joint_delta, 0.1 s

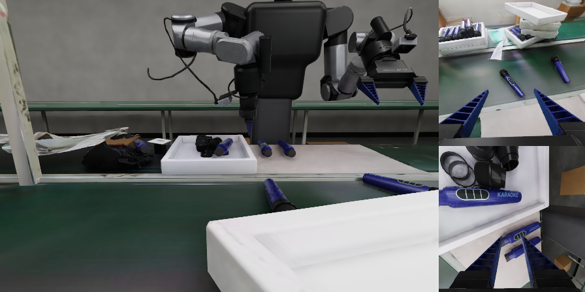R joints -65 -53 68 -100 -92 85 71, 246 -144 105, -39 2 -92, -91 18 38, 45. L joints -8 8 8 -137 14 84 91, 438 228 219, 79 -10 -60, -12 -99 1, 103. Camera 1073 -229 262, -97 -3 -26, -3 100 0

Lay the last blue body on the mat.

R498498484513502525393499
